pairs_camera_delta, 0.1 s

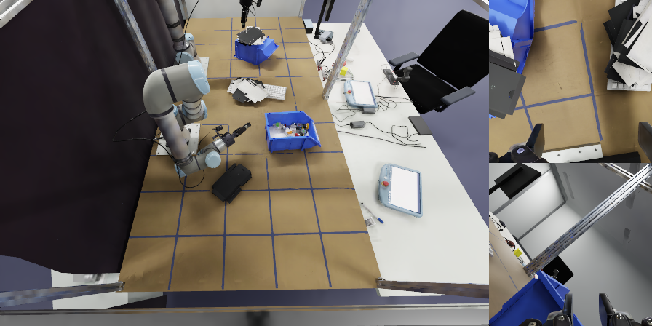R 20 -214 1097, 80 -59 8, 20 13 -97, 28. L 0 -889 1252, -7 46 88, -16 87 -47, 87. Camera 1018, -1 -49 -87

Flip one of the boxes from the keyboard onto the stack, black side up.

R: position x=-1 y=-16 z=+9 rotation rx=+2.0 ry=-2.0 rz=+0.7 grip=+1
